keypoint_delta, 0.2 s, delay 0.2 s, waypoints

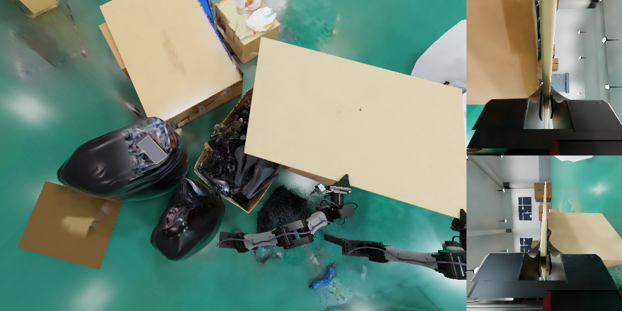R 1078 1085 -21, 29 1 96, 0 100 0, 10. L 542 1085 148, 13 2 99, 1 -100 2, 10. Camera 1719, -1 97 23, 100 1 0

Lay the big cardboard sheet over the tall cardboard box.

R500499498502510499502490499 L503506498502507499501487500
